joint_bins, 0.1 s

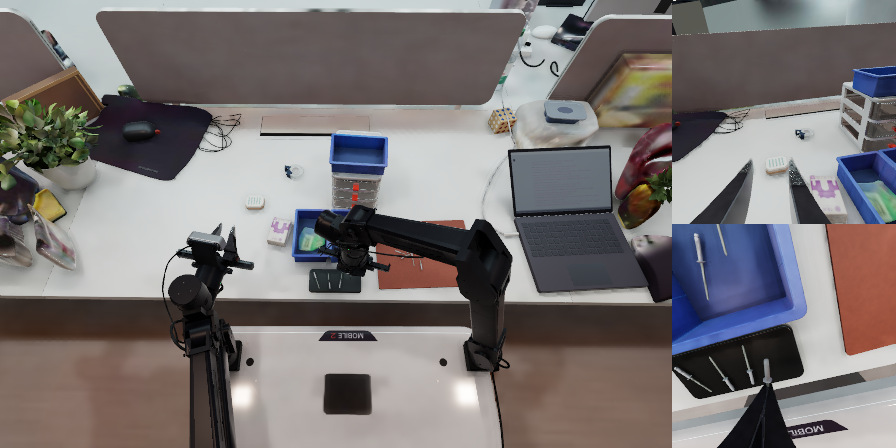R joints 58 111 84 -62 2 75, 196 1 63, 0 0 -100, -30 -96 0, 1. L joints 15 1 1 4 25 2, 246 295 193, 99 -17 2, -17 -98 -4, 23. Camera -155 44 937, 49 0 -87, 0 -100 0

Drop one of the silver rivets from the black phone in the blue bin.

124 123 140 121 132 111 0 128 128 128 128 128 128 64
